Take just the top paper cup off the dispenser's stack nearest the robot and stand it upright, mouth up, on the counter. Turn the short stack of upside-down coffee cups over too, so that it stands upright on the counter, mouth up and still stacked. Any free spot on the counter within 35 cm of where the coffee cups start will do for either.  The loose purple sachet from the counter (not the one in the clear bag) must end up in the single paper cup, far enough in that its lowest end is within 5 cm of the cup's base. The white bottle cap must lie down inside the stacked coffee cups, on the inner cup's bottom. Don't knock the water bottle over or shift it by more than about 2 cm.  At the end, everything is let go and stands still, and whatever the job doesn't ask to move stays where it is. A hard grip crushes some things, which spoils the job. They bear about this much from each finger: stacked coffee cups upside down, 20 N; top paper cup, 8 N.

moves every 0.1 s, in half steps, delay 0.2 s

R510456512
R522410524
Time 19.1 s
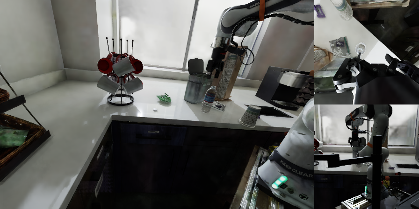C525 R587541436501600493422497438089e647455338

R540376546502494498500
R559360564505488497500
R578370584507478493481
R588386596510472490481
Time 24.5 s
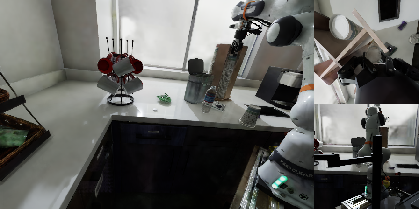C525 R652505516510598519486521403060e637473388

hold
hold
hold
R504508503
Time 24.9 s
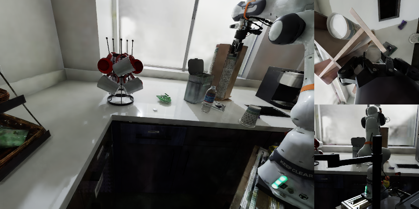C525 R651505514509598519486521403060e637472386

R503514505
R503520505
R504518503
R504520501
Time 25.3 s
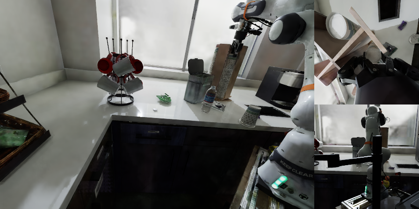C525 R652506515510598519486521403060e637472386

R504522501
R504528503
R504530503
R504528503
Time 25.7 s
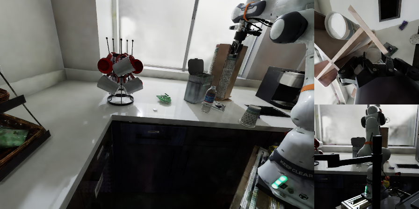C525 R652507515510597520486522403060e637471385

R504528503
R504528503
R504528503
R504528503
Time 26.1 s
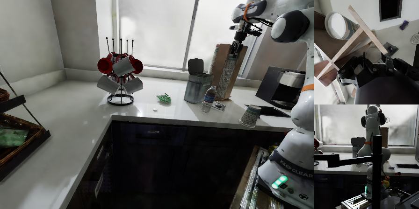C525 R652507515510597521487523403060e637471384

R504528503
R504528503
R504528503
R504528503
R504528503
R504528501
R504528501
R504528503
R502506500
R500486498500502500500
R500470498
R500456498
R500436498500502498500
R500420498502502498500
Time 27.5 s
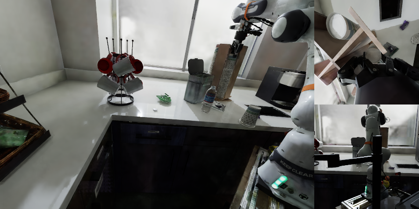C525 R652506515510597522487523404060e637471384

R500408498505502497500
R500402498507502495500
R498402498511502494500
R496404497514504492500
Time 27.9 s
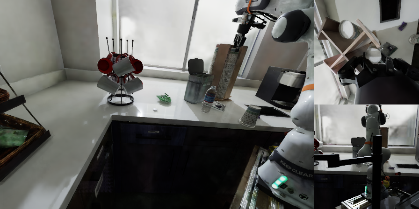C525 R651492513510596526487527405060e637470384

R498406491514504490500
R495406481516504491500
R489402472516504493500
R486400467518506493500
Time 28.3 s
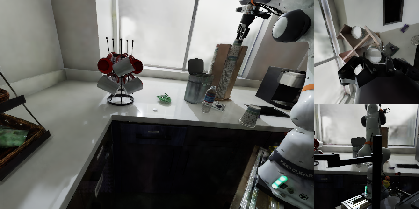C525 R651479513513593533489535407060e638470383

R480402456517506495500
R478410445517506495500
R470434429511506498500
R469458417506506501500
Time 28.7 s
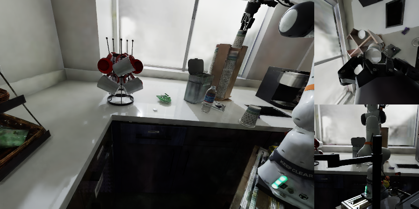C525 R649463507518589541491543410060e637466377

R470478421501506504500
R469490417499506506500
R469496417497506508500
R471500417495506507500
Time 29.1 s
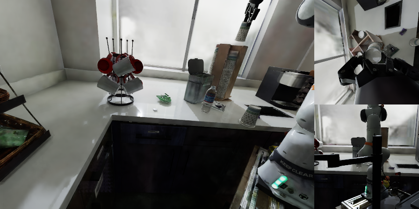C525 R645455496520587545492547412060e638461366

R478504433495506505500
R483504438493506505500
R487506447493506505500
R491504451493508505500
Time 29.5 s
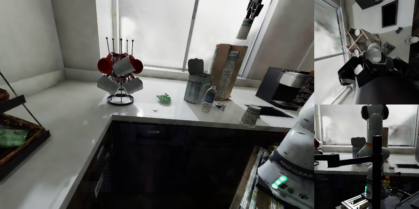C525 R640453486518588544492546412060e641457356

R492502458495508503500
R494502464495508503500
R494502468495508503500
R497502471495510503500
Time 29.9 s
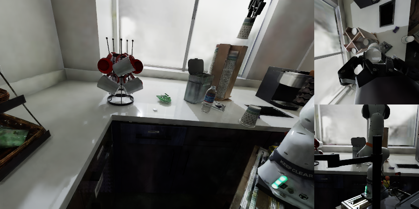C525 R638453480517589543492545411060e643456351

R497502473495510503500
R497500473495510503500
R498500477495508503500
R501502484495508503500
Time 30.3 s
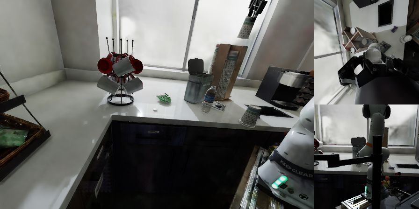C525 R637452477517589542492544410060e644456349

R504502489496508501500
R503502492496510501500
R503502494496510501500
R503502494498510502500
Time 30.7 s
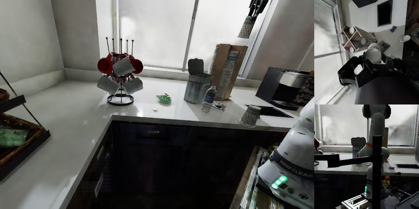C525 R637452475516589542492543410060e644456348

R502500498498508502500
hold
R502496502
R501494504
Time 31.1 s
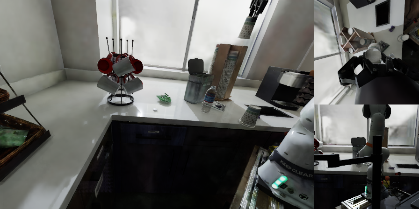C525 R637453474517590540489542410060e644456348

R501496506
R501498506
R501500506
R501500504
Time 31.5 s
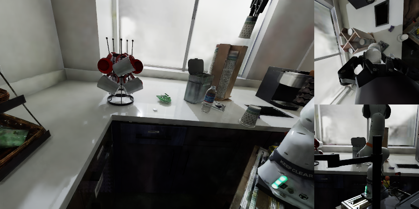C525 R637452474517590540488542410060e644456349

hold
hold
hold
hold
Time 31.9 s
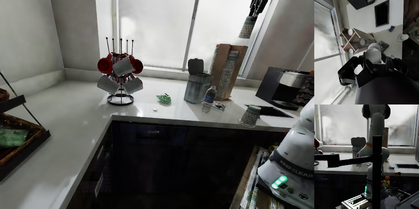C525 R637452475518590539488542410060e643456350

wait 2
R504508501e503500494
R521526510500506502500e505500493
R545556520498514502500e508498491
R575594532495524503500e511498486
R605632540497534506500e511498482
R629666538497542508500e513496476
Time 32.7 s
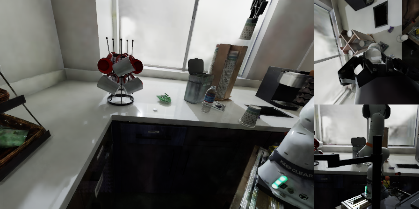C525 R641456476519591537484540410060e644456350

R646698523496550509500e512496470
R657722498496556511500e509496463
R664740469495560513500e506496458
R608676465500542510500e503496460
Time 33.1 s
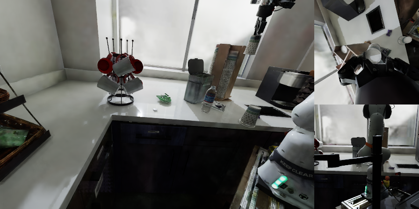C525 R663479482526592528464536414060e645456349

R607682440500544510500e498494457
R607692414502550513500e493494452
R622722380502558513500e489494449
R586668396504544511500e488494453
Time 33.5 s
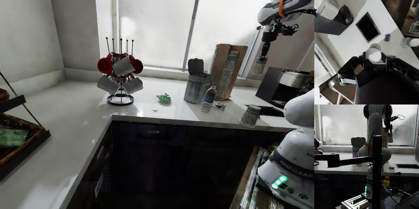C525 R686509478528594517442531425060e646456348

R577668378504546511500e484494452
R560664363504548509500e478494453
R558674342504552509500e474496455
R549670334502552509500e471496458
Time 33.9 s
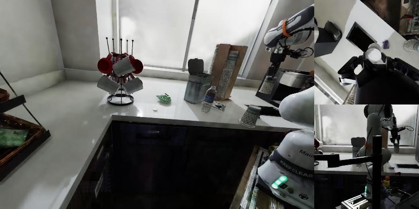C525 R705537463526596507423525441060e647456346

R533648345505546507500e470496462
R513610372505538505500e470496466
R496570410506526503500e469498468
R485532446506516499500e471498470
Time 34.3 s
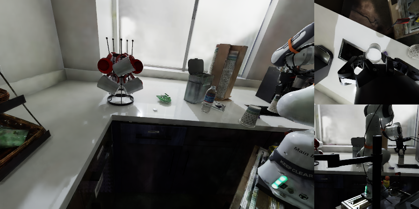C525 R716563441522597498410520462060e646456344

R483508472507508497500
R482496487507504497500
R484494489507504497500
R486496487507504497500
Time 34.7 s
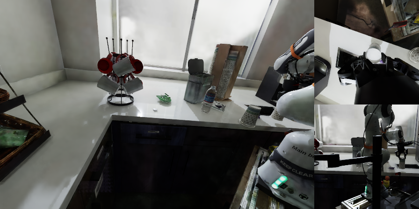C525 R716569434521598497407519469060e645455343

R486498487506502499500
R488500488
R492498490
R497498495
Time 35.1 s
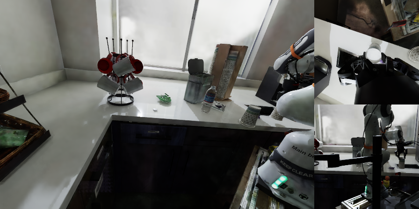C525 R715569433521598498407520470060e644455342

hold
hold
R503502505
R503502505
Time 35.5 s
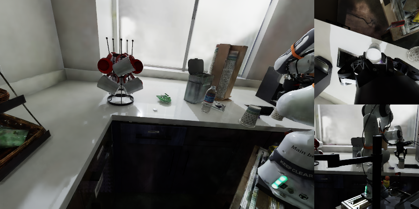C525 R714569432522598499406521471060e642455340

R503502505
R504502503
R504502503
R504502503
R504502503
R503518505
R503534505
R502542502
R502544500
